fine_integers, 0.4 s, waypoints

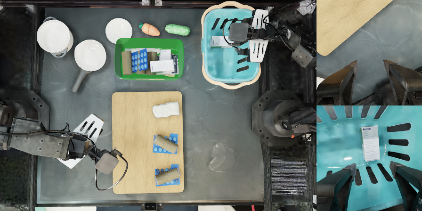R 264 -292 104, 21 30 -93, 98 -4 21, 55. L -53 182 152, -2 -2 -100, -82 57 1, 44. Camera 16 -9 868, 4 -2 -100, 0 -100 2
26392,-29216,10387,-21486,-21250,-5684,5542,-5252,18241,15159,14389,-27610,58,4364

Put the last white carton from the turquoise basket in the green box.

28012,-26256,2286,-21411,-21327,-5756,5556,-5238,18233,15156,14396,-27609,51,4282
